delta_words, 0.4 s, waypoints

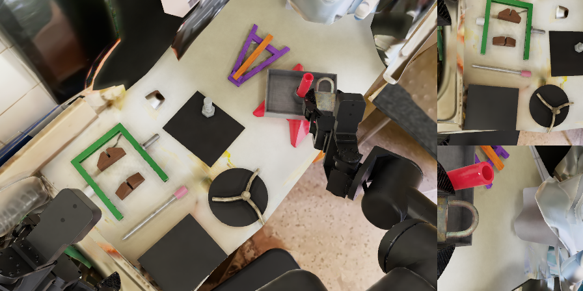R 241 939 426, 3 50 87, 100 1 -4, 52. L -197 703 61, 19 94 28, 74 5 -67, 105. Camera 1040, 0 95 31, 100 0 0

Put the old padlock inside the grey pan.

R down 11 tipaway 0 open 15 L right 0 tipaway 0
